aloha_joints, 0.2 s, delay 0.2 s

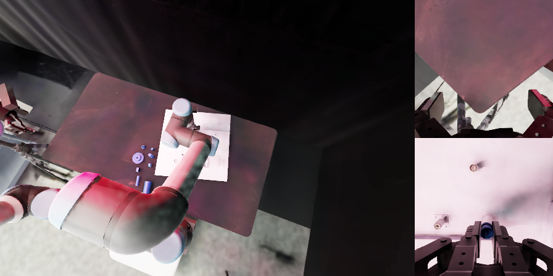R joints -183 -74 118 -134 -90 -15, 503 -141 47, -1 0 -100, 21 -98 -1, 12. L joints -169 -117 116 -90 -90 53, 271 440 298, 0 0 -100, -67 -75 0, 85. Camera 216 -334 976, 29 9 -95, 30 -96 0
[-2.949, -2.038, 2.030, -1.566, -1.569, 0.922, 1.00, -3.193, -1.288, 2.067, -2.346, -1.567, -0.266, 0.14]

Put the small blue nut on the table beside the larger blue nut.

[-2.949, -2.038, 2.030, -1.566, -1.569, 0.922, 1.00, -3.004, -1.368, 2.095, -2.295, -1.567, -0.079, 0.00]
